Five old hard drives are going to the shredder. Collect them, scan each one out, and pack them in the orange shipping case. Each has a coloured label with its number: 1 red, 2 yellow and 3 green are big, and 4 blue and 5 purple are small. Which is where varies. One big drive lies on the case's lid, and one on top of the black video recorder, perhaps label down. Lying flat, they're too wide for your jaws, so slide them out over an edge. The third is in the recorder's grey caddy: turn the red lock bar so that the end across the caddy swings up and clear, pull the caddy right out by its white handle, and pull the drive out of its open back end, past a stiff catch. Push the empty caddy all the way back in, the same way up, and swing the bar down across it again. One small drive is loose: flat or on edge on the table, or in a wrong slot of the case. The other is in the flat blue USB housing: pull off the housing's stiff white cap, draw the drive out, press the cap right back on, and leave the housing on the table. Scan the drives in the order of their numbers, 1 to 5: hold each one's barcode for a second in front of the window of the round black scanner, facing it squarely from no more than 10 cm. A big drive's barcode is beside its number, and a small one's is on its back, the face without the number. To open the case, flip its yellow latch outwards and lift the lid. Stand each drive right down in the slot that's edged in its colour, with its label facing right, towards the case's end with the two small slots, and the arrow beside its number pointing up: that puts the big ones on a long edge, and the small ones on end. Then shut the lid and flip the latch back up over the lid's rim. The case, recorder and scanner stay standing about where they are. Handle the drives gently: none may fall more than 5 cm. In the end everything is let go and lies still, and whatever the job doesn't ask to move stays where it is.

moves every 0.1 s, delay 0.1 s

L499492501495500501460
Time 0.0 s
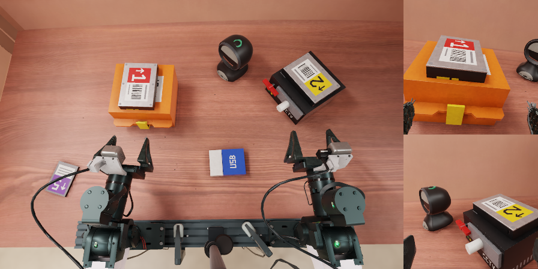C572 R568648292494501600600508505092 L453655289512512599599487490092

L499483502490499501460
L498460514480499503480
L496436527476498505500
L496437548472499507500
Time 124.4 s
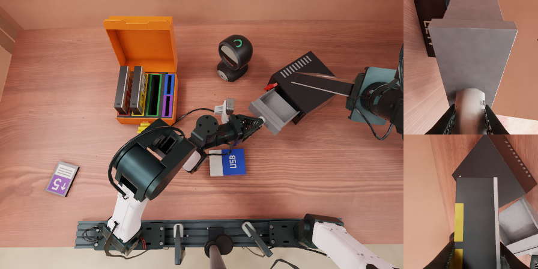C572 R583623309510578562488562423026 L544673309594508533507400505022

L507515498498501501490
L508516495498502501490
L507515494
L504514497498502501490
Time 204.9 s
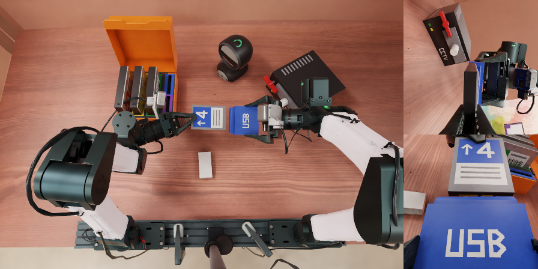C572 R531665308410540514502472596082 L494663309593503535513404474009

R502501503 L499494499504501500492
R501502501 L500496500503501500492
L500498500
hold
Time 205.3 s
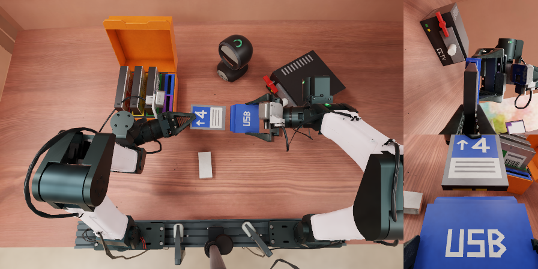C572 R532666309409540514503472596082 L494661308594502534513405471009

hold
hold
hold
R503496490498500505490 L503497505504500503492
R507491480496501510490 L507495510508500506492
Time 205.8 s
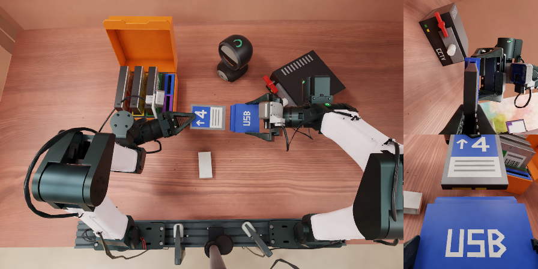C572 R532665308409539514503473596082 L494661309594503534513405471009

R497483459493497516490 L512496514516500515492
R485476439491493519490 L515500517522500522492
R477481435492490515490 L519500518531502530492
R474492438492488510490 L519499522537503535492
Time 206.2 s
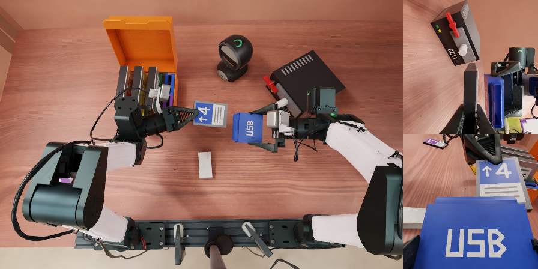C572 R531661295404526509504481598082 L497662313593518532529411466009

R479524451489491497490 L518499524540506540492
R486550462487495486490 L517500526540508542492
R494564479487499478490 L511507523537511544492
R499571491487501473490 L506515520533513546492
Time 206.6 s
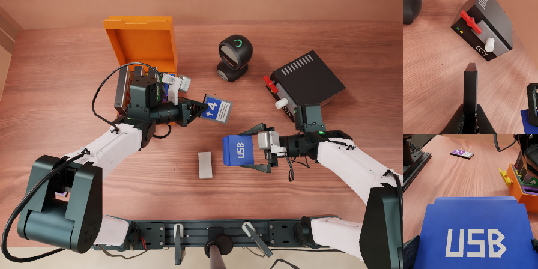C572 R525669284405532498494490599082 L503663318583545532555442440009

R502567497489502475490 L504515520529515547492
R504559497491502478490 L505513522527517547492
R504547494494502485490 L504515524525519547492
R503538493496501490490 L502520523521519548492
